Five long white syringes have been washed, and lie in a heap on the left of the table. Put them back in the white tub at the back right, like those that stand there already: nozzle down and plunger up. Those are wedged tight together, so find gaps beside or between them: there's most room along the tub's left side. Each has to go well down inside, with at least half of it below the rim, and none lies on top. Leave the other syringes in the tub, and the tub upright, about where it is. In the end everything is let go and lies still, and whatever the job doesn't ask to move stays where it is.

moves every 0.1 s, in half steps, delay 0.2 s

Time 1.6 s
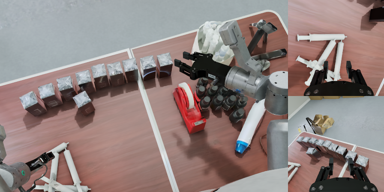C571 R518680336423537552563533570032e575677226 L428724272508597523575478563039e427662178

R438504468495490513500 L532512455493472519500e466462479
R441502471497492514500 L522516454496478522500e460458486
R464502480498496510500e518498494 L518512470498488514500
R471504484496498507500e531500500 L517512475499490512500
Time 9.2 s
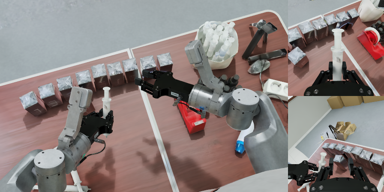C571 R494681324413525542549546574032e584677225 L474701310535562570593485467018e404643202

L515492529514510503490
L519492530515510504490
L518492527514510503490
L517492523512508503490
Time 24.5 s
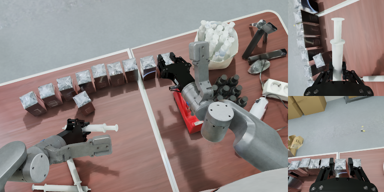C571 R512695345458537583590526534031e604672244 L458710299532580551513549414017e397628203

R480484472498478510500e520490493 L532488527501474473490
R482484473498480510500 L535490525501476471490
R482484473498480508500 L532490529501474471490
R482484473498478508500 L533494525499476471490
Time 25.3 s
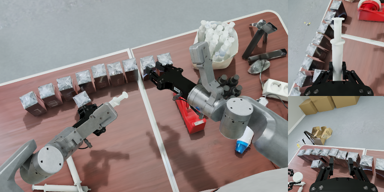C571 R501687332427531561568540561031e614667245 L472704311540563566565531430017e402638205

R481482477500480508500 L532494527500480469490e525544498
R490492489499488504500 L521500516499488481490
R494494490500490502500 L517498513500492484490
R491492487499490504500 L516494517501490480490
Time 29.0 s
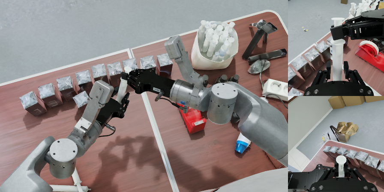C571 R483683327412524541547548574010e606669254 L483701321545547576586500449027e409651207

R507500506500504498490 L493494488500502500511
R512500509501508496490 L486488476500502500511
R523500516501514494490 L477492467499502504507
R530502520502518492490 L474500464500502506500
R531500522502522492490 L473512468499510518500
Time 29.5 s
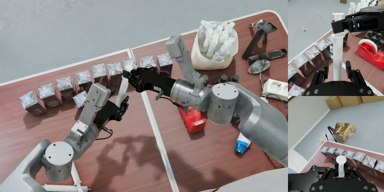C571 R485683329414526545551546572010e606669253 L481700318546547575585500448037e408648205

R533500523502522492490e491510471 L476520471498516531500
R532500521504522493490 L477518478500518533500
R533502523502524490490 L479518478500520531500
R531500522502522492490 L476518479498522532500
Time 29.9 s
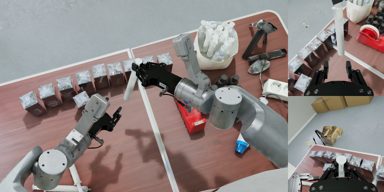C571 R493683335426530560567540563010e605671248 L475703311543556571578516440038e404643202

R531498522504522493490 L479518478498522532500
R533500523502524490490 L478516480498522531500
R531498522502522492490 L479520478497524528500
R531498522502522492490 L476518481499526529500
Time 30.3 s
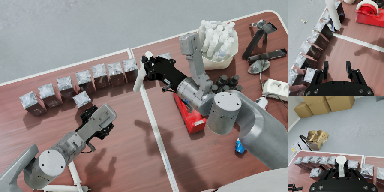C571 R499683340439533572579534551010e603672245 L471708306540567562562531427038e402638203

R533500523502524492490 L474520481497524528500
R529500522504522493490 L474520479497524528500
R529500522504522491490 L474518479497526528500
R531502522502522490490e468510488 L474518479495528526500
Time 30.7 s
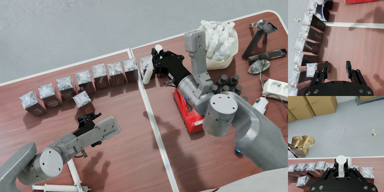C571 R506682345454534582588528538010e598674243 L466712301536576554539540417038e400635205

R529500522502522492490e466510489 L476518481496528524500
R533502523502524492490 L476520481496528524500
R533504523502524490490 L476520479494530523500
R529500524502522492490 L476518479495532521500
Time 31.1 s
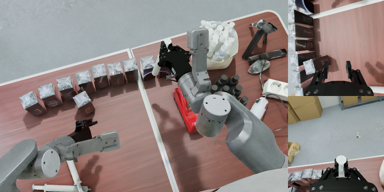C571 R512682349469535588594521525010e593676242 L462716297532584545516542410038e399633206

R529500524502522492490 L478518482495532521500e502502507
R530498526502522490490 L478520482493530521500e502504509
R530500526504522491490 L483520479494530517500
R531500524504522493490 L481520479494534517500
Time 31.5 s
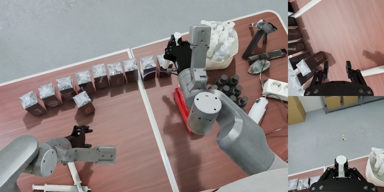C571 R520682355489535593599514507010e587677243 L456721291526591532484536408038e399631209

R529500524502522492490 L478520480492534516500
R531498524502524490490 L480520482492534516500
R532498527504524491490 L480520480492534516500
R532500527504522493490 L480520480490534514500
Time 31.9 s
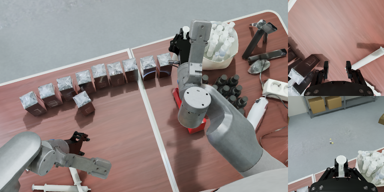C571 R526682359504533594599508493010e582677245 L452725287522595522461529413038e399631211

R533500525502522492490 L480520480491534512500
R533498525502524490490 L480522480489534512500
R532498527504524491490 L481522479489534512500
R532500527504522491490 L480522482489536510500
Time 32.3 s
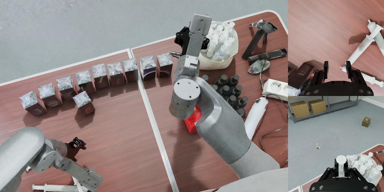C571 R533681364524529592597501474010e575677250 L447731281515599508435516426038e400631215

R531500524502522492490 L482522483488534507500
R519500515501514496490 L488514491493520504500
R515498514503510497490 L492512492495516503500
R521500514501512494490 L490514489493520504500
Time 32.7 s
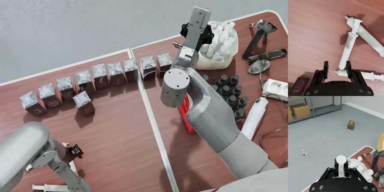C571 R539681369538526589592497461010e569675254 L444735278510599498420507441038e401632219

R519500513501512494490e475494510 L492512492493520504500
R512498511503510497490e476496504 L493508494495514503500
R507504506500506498490 L493508494496510501500
R509500506 L495508495496510501500
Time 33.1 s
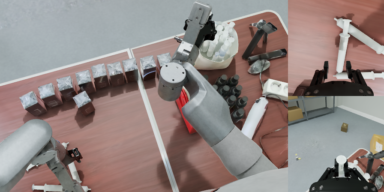C571 R542681371546523586589494454010e566674256 L442737275507599492413502451038e402632222

R509500504500504498490 L495508497498508501500
R509500504 L495508495498508501500
R509500504500504498490 L496508493498508501500
R505500503 L499504498
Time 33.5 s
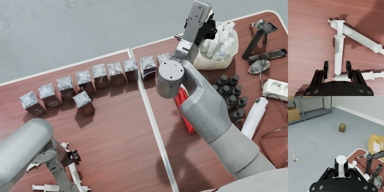C571 R543681372548522585588494452010e565674257 L440739274505599489410500457038e402633223

hold
hold
hold
hold
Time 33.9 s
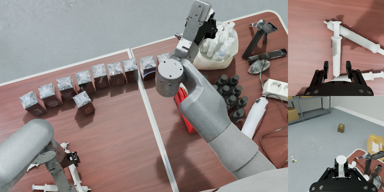C571 R544681372549522584587493451010e564674257 L440739274505599489409500459038e403633223

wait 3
R506514501 L502512499
R510526502 L502522499
R510546502 L504528493
R506560500 L501528494
R507566498 L501526494
R507566498 L501522494
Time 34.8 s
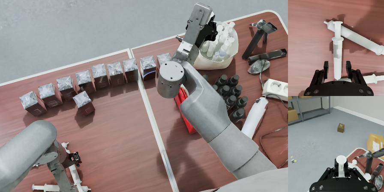C571 R545689373549522584587494451010e565674257 L440744274505599489409500459038e404635224

R504566499 L503520495
R504564499 L503520495
R500538500 L501514494
R498530500 L501512496
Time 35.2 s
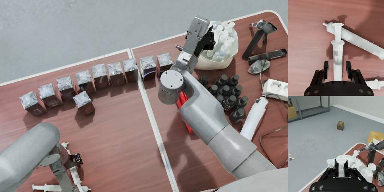C571 R547702373549522584587493451010e565674257 L440748273505599489409500459038e405637225

R497530503 L501512496
R498532501 L501512496
R498516501 L501508496
R495514503496500499490 L500502498500498500472
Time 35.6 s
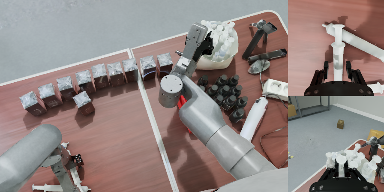C571 R547708373549522584587493451010e564673258 L440750273505599489409500459038e406638225

R494516507495500497490 L500502498500498500472
R494514507 L501502496500498500482
R497510505497500497490 L501500496500498500493
R497510505 L501500496500500500493
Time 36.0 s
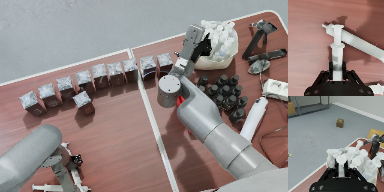C571 R546710374550523584587490451010e562673260 L440750273505599489409500458018e406638225

R497510505497500497490 L500500498500500500492
R497512505497500497490
R495512505497500497490e501492519
R497506503499500498515e505496514
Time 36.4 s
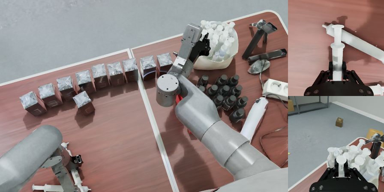C571 R546713375551523583586487451010e561672262 L440750273505599489409500458018e406638225

R499496504500498498515
R502500500500500500512
R502502500
hold
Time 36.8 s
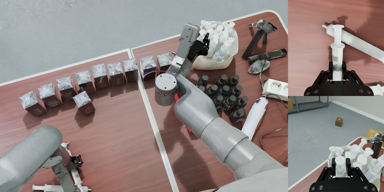C571 R545713375551524583586487451022e561671263 L441750273505599489409500458018e406638225

hold
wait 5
R496500493500496500500 L500486500
R491498485500492500500 L500470500
R485500471499488498500 L500454508502496499490
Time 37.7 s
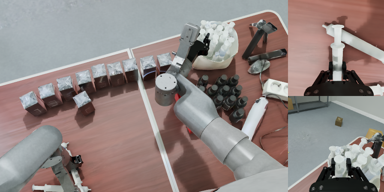C571 R545713375550524583586487452023e562671262 L441750272505599488409499458018e405637224

R478498463499486498500 L501448511504494499490
R475496462500490500508 L508454518509482496490
R476494465500494500508 L516460527514470495490
R474488466499490504505 L518462527514466493490
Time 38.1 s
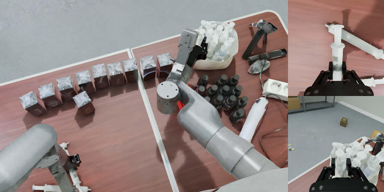C571 R541712369544524587590486459026e566674257 L441741273507599492412502452018e402634221

R471486468498482508500 L521464524513466491490
R473486468496478509500 L521466524513466491490
R475486469495476511500 L523466524513466491490
R473484470497476512500 L523466522513466489490
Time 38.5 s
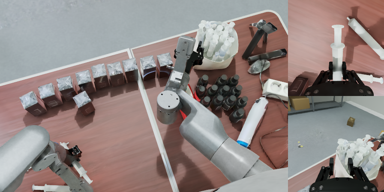C571 R535709364533527591595490469030e571676250 L445733278512599504428511432018e400632216

R477486469495476511500 L521466524512466486490
R475486469495476511500 L519466523510466486490
R475482469498476510500 L519464523512466486490
R473484468496474509500 L523466524510466484490
